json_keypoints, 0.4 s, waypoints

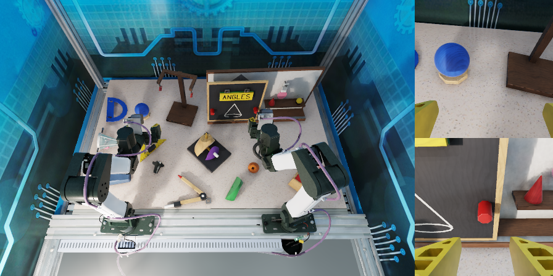R 408 -221 126, 96 3 -27, 3 -100 1, 43. L 393 269 107, 93 -15 -35, -11 -98 14, 93. Camera -158 -4 961, 50 0 -87, -1 -100 -1
{"right": {"points": [292.4, -224.5, 158.2, 406.9, -189.7, 125.4, 408.8, -252.5, 125.8]}, "left": {"points": [282.2, 286.7, 148.9, 387.2, 213.1, 115.0, 399.5, 324.4, 99.7]}}

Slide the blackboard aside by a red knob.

{"right": {"points": [346.3, -222.9, 142.8, 461.5, -188.9, 111.9, 463.0, -251.4, 112.0]}, "left": {"points": [282.2, 286.7, 149.0, 387.2, 213.1, 115.0, 399.5, 324.4, 99.7]}}
